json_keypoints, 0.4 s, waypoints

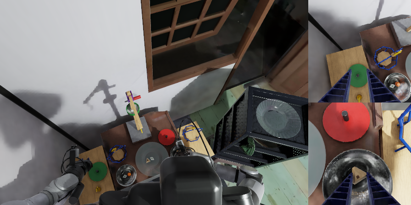R 319 -110 52, 47 18 -86, 35 -94 0, 28. L 251 450 295, 61 6 -79, 9 -100 0, 31. Camera 48 59 1342, 46 -1 -89, -4 -100 -1
{"right": {"points": [262.0, -131.2, 155.2, 310.5, -87.6, 51.6, 327.3, -132.7, 51.7]}, "left": {"points": [177.1, 443.7, 389.6, 253.0, 424.8, 295.0, 248.2, 476.0, 294.9]}}

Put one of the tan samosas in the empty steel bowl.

{"right": {"points": [260.1, -130.3, 140.1, 309.2, -89.9, 36.3, 323.7, -128.5, 36.3]}, "left": {"points": [176.9, 443.4, 389.4, 252.8, 424.6, 294.8, 248.0, 475.8, 294.8]}}
